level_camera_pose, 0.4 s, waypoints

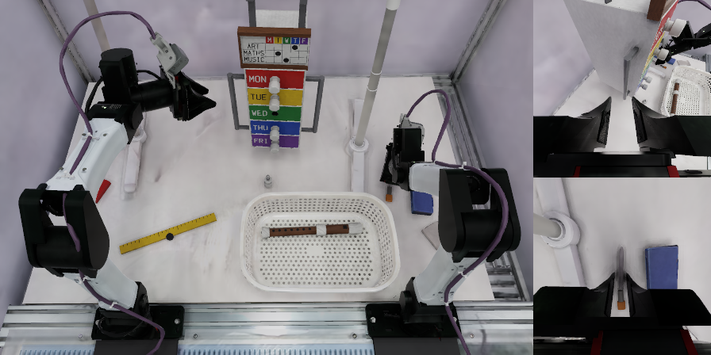R 320 926 554, 16 76 63, 97 1 -25, 21. L -148 662 607, 87 20 46, 47 0 -88, 38. Camera 944, -2 86 51, 100 2 0
R580732389516576563597501475021 L463666402587520546547500412038

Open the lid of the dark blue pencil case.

R581724386515578561597499477022
